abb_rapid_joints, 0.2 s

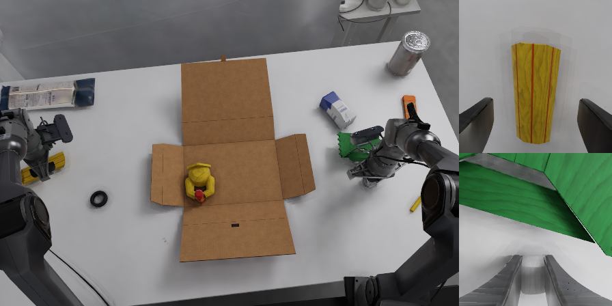R joints 1 108 -57 -5 50 -20, 284 -383 13, -8 -1 -100, 14 -99 0, 17. L joints 17 122 -97 10 61 82, 430 466 63, 9 21 -97, -92 -34 -16, 65. Camera -2 3 875, 43 -3 -90, -12 -99 -3
T_ROB_R: MoveAbsJ [0.9,107.7,-57.0,-4.9,50.2,-19.6], vmax, fine, tool0;
T_ROB_R: g_MoveTo 17.0;
T_ROB_L: MoveAbsJ [17.3,121.6,-97.0,9.5,61.1,81.5], vmax, fine, tool0;
T_ROB_L: g_MoveTo 65.1;

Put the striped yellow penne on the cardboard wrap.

T_ROB_R: g_MoveTo 16.2;
T_ROB_L: MoveAbsJ [19.7,122.9,-95.0,4.6,57.0,86.3], vmax, fine, tool0;
T_ROB_L: g_MoveTo 63.7;
